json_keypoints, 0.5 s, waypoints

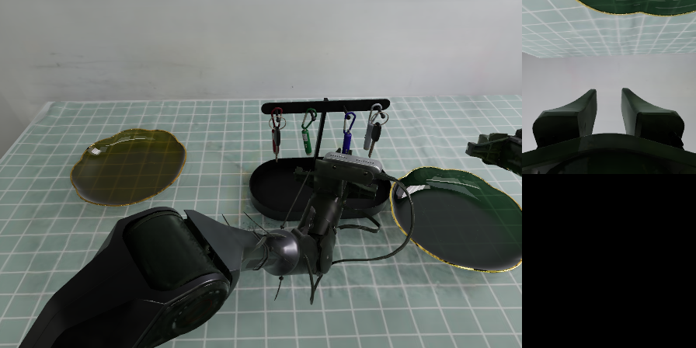R 463 -398 144, 90 -12 -42, 13 99 0, 25. L 458 -131 113, 91 -41 5, 41 91 -8, 13. Camera 8 23 527, 70 1 -71, 0 -100 -1
{"right": {"points": [354.7, -384.1, 193.7, 459.9, -420.6, 143.5, 465.7, -375.9, 143.5]}, "left": {"points": [348.9, -81.7, 107.1, 465.1, -115.6, 111.5, 451.7, -145.4, 114.1]}}

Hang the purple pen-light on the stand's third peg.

{"right": {"points": [354.6, -384.1, 193.6, 459.7, -421.1, 143.4, 465.7, -375.4, 143.4]}, "left": {"points": [355.5, -80.3, 105.0, 469.0, -120.2, 109.4, 460.8, -138.4, 110.9]}}
